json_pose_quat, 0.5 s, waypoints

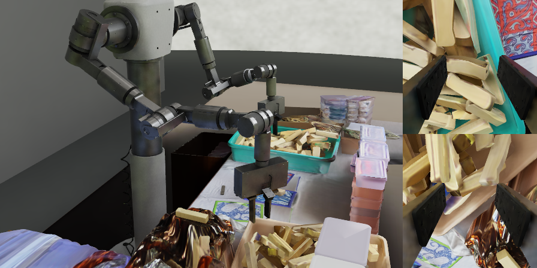R 636 -477 202, 1 1 -100, -65 -76 -2, 47. L 490 366 163, 7 -3 -100, -36 -93 0, 49. Base. Camera 898 -1668 910, -33 88 -34, 93 36 0
{"right": {"position": [0.636, -0.477, 0.202], "rotation": [0.007, -0.938, 0.345, -0.002], "gripper": 0.047}, "left": {"position": [0.490, 0.366, 0.163], "rotation": [0.008, 0.982, -0.182, 0.039], "gripper": 0.049}, "base": [0.000, 0.000, 0.000]}

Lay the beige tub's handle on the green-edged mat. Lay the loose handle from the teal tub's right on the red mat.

{"right": {"position": [0.637, -0.477, 0.203], "rotation": [0.010, -0.939, 0.342, -0.006], "gripper": 0.046}, "left": {"position": [0.490, 0.366, 0.164], "rotation": [0.008, 0.983, -0.180, 0.041], "gripper": 0.050}, "base": [0.024, 0.002, 0.000]}
